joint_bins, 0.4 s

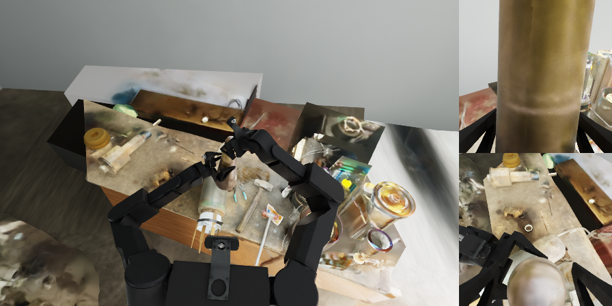R joints -89 24 57 -98 -83 -16 75, 491 7 453, 44 63 -65, 82 -57 0, 77. L joints 55 -35 -54 107 66 1 -20, 491 9 339, 53 -85 0, -85 -53 0, 77. Camera -111 -26 1152, 62 3 -78, 7 -100 1

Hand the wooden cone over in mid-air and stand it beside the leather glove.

109 147 130 116 104 124 131 204 124 109 135 130 138 116 132 138
